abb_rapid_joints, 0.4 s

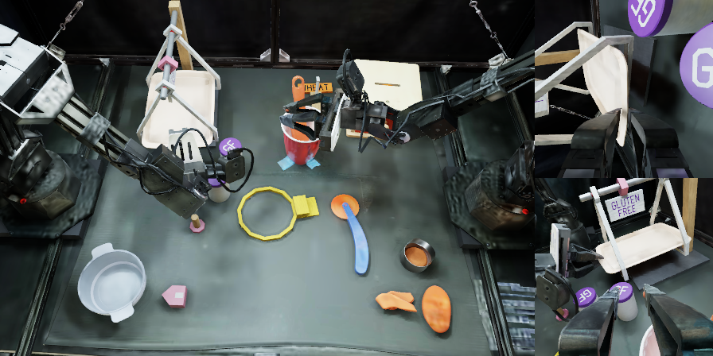R joints -14 0 54 2 -47 11, 109 -28 180, 25 96 -13, 94 -28 -20, 22. L joints -17 18 29 47 88 -51, 82 192 97, 84 25 -48, -49 -6 -87, 5. Camera -427 -3 812, 52 1 -85, 3 -100 0
T_ROB_R: MoveAbsJ [-14.0,0.2,53.6,2.1,-47.4,10.7], vmax, fine, tool0;
T_ROB_R: g_MoveTo 21.9;
T_ROB_L: MoveAbsJ [-16.7,17.6,28.6,46.7,88.2,-51.4], vmax, fine, tool0;
T_ROB_L: g_MoveTo 5.2;

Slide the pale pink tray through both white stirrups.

T_ROB_R: g_MoveTo 22.3;
T_ROB_L: MoveAbsJ [-16.9,18.2,28.8,47.1,87.5,-51.8], vmax, fine, tool0;
T_ROB_L: g_MoveTo 0.0;
